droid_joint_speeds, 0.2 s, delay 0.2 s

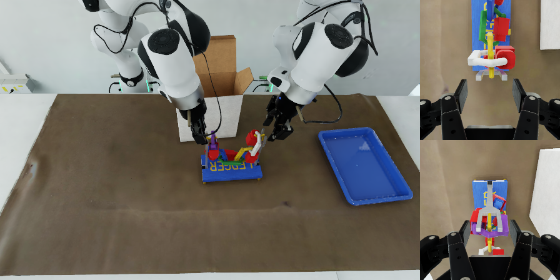R joints 14 17 16 -85 9 108 115, 572 -42 245, -1 24 -97, -100 -5 -1, 60. L joints -20 3 -4 -101 -13 111 70, 562 168 246, 2 -24 -97, -100 -7 0, 60. Camera 1041 -46 876, -58 3 -82, 2 100 2

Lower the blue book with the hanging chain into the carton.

[0.00, 0.01, 0.00, -0.06, 0.00, 0.07, 0.00, 0.32, -0.01, 0.02, 0.00, -0.04, 0.00, 0.06, 0.00, 0.31]
